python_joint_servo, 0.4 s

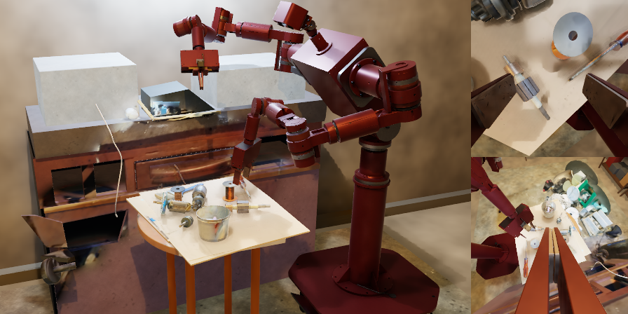R joints 46 49 14 -87 116 71 -31, 456 -189 429, 15 67 -73, 98 -21 1, 0. L joints -24 104 5 -80 -66 79 -49, 360 -24 114, 14 -15 -98, -73 -69 1, 73. Camera 996 1681 857, -32 -88 -34, -94 34 0
right.servo_j([0.811, 0.857, 0.237, -1.512, 2.017, 1.231, -0.545])
right.gripper.move(0.000)
left.servo_j([-0.427, 1.808, 0.081, -1.402, -1.157, 1.372, -0.860])
left.gripper.move(0.073)

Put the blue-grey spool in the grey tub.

left.servo_j([-0.378, 1.809, 0.139, -1.493, -0.950, 1.365, -1.157])
left.gripper.move(0.074)
